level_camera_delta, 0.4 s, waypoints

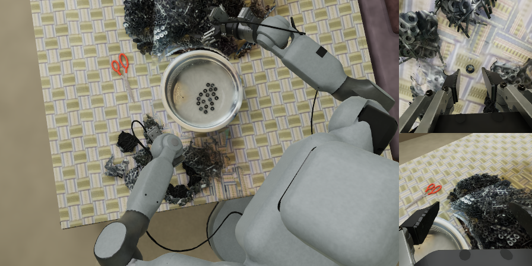R 4 1226 564, -75 56 37, 45 1 89, 100. L -102 1455 122, -4 100 -2, 82 4 57, 33. Camera 1482, 1 99 15, 100 -1 0

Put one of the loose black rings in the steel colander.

R500500500 L499511499500500500467
